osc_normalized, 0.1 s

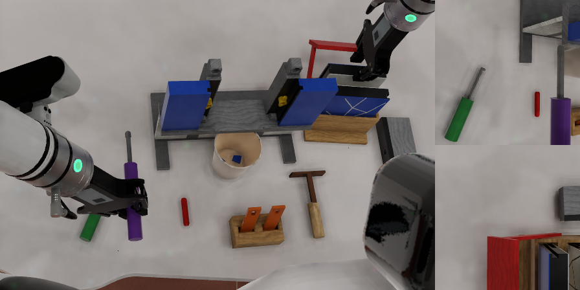R 437 -194 133, 1 1 -100, -100 5 -1, 27. L 214 163 137, -1 -50 -87, 4 -87 50, 17. Camera -2 201 860, 38 -20 -90, -8 -98 18

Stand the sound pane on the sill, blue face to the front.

[0.001, -0.001, -0.034, 0.000, 0.000, 0.000, 0.14, 0.000, 0.000, 0.000, 0.000, 0.000, 0.000, 1.00]
